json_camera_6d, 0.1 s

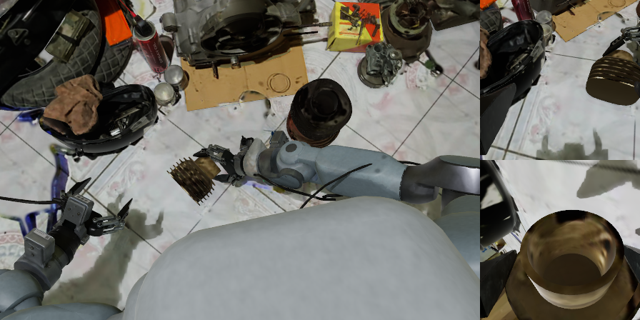R -100 18 1144, -79 5 61, 49 65 58, 94. L -278 62 906, 33 -57 75, 90 43 -7, 101. Camera 1186, 0 -17 -99
{"right": {"position": [-0.100, 0.018, 1.144], "rotation": [0.369, -0.754, 0.543, 0.487, 0.654, 0.578], "gripper": 0.094}, "left": {"position": [-0.278, 0.062, 0.906], "rotation": [0.279, -0.699, -0.659, 0.901, 0.427, -0.072], "gripper": 0.101}}

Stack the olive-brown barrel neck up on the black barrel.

{"right": {"position": [-0.100, 0.018, 1.145], "rotation": [0.372, -0.756, 0.539, 0.494, 0.652, 0.575], "gripper": 0.053}, "left": {"position": [-0.278, 0.062, 0.905], "rotation": [0.278, -0.699, -0.659, 0.902, 0.427, -0.073], "gripper": 0.101}}
